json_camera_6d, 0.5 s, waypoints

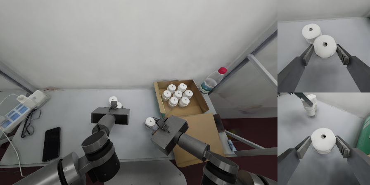R 62 149 519, -57 -14 81, 72 -56 41, 47. L -114 79 559, 0 -16 99, 100 5 1, 47. Camera 584, 4 -54 -84
{"right": {"position": [0.062, 0.149, 0.519], "rotation": [-0.402, -0.814, -0.419, 0.717, -0.565, 0.408], "gripper": 0.047}, "left": {"position": [-0.114, 0.079, 0.559], "rotation": [0.050, -0.986, -0.160, 0.999, 0.049, 0.011], "gripper": 0.047}}

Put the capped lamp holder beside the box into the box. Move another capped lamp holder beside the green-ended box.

{"right": {"position": [0.122, 0.082, 0.455], "rotation": [-0.275, -0.888, -0.369, 0.865, -0.396, 0.307], "gripper": 0.036}, "left": {"position": [-0.056, 0.089, 0.523], "rotation": [0.335, -0.923, -0.189, 0.909, 0.369, -0.194], "gripper": 0.036}}
